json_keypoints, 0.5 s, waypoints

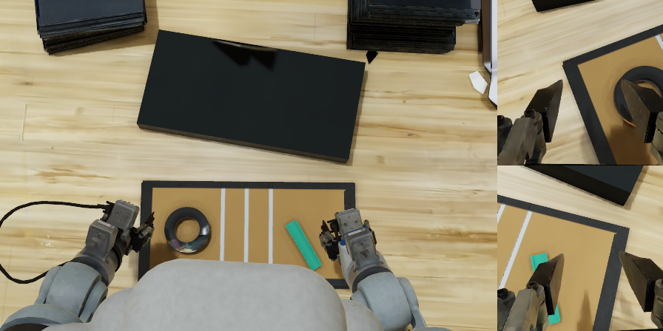R 249 -175 139, 53 15 -83, 35 -94 5, 51. L 245 217 140, 56 -17 -81, -31 -95 -1, 52. Camera 86 -9 1443, 20 1 -98, 6 -100 0
{"right": {"points": [184.9, -192.8, 239.2, 236.5, -141.2, 137.5, 261.1, -207.9, 141.1]}, "left": {"points": [177.1, 237.1, 237.1, 233.9, 182.7, 139.6, 255.8, 250.8, 140.6]}}

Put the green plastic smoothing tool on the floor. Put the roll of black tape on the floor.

{"right": {"points": [180.0, -137.4, 187.8, 186.5, -91.6, 71.6, 225.1, -150.3, 71.8]}, "left": {"points": [169.6, 112.0, 188.4, 198.3, 62.4, 77.1, 224.1, 128.5, 76.9]}}
